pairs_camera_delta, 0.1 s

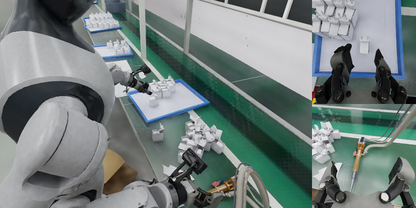R 162 248 655, 82 -3 57, 51 47 -72, 121. L -45 -77 1235, 68 33 65, 45 51 -73, 47. Camera 768, 0 -82 -57

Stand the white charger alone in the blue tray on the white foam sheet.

L: position x=+4 y=+6 z=+7 rotation rx=+0.1 ry=+0.0 rz=+0.1 grip=+1
